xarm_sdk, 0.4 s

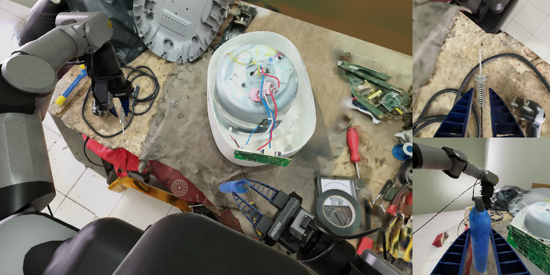R 230 -39 222, 26 97 0, 97 -26 0, 31. L 342 393 20, -38 -24 -89, -54 84 0, 25. Camera 134 4 769, 30 13 -95, 39 -92 0
right.set_servo_cartesian([229.8, -39.0, 221.9, 39.6, -89.7, -144.5])
right.set_gripper_position(257)
left.set_servo_cartesian([342.0, 393.2, 19.6, 179.7, -27.1, -147.0])
left.set_gripper_position(211)

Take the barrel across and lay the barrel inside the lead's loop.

right.set_servo_cartesian([229.8, -39.0, 222.0, 40.0, -89.7, -145.0])
right.set_gripper_position(0)
left.set_servo_cartesian([330.6, 361.9, 71.1, 185.6, -33.0, -144.4])
left.set_gripper_position(262)
